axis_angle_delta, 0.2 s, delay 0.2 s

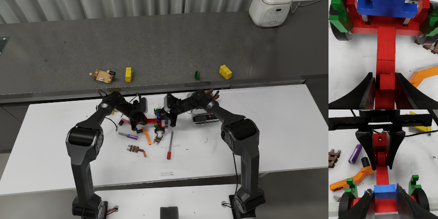R 392 20 101, 3 79 -61, 100 -4 1, 23. L 392 104 53, -1 -50 -86, -100 2 0, 20. Camera -98 10 933, 53 -1 -85, -5 -100 -2

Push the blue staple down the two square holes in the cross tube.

right position: -0.2 0.0 0.0; rotation: -0.07 0.60 0.80 0.8; gripper: 0.0
left position: 0.0 0.0 0.0; rotation: 0.44 -0.07 -0.89 0.1; gripper: 0.0
